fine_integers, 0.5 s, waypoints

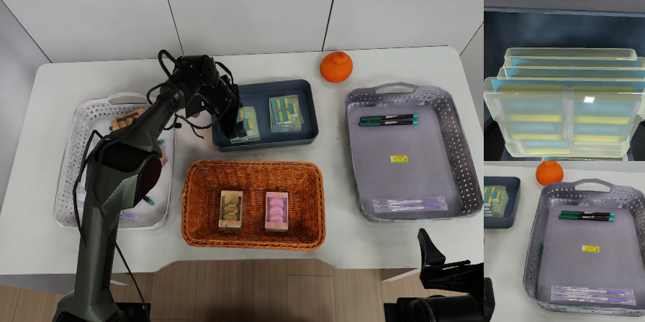R 113 -302 281, 88 2 -48, 4 -100 3, 100. L 464 42 53, 2 -33 -94, 100 8 -1, 76. Camera -2 1 864, 40 4 -92, -3 -100 -6
11328,-30177,28077,26958,786,15910,9980,46419,4170,5291,19501,21186,-3361,7557

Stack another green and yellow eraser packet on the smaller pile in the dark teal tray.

11335,-30178,28085,26955,791,15910,9980,46540,4096,5389,19482,21156,-3337,8948
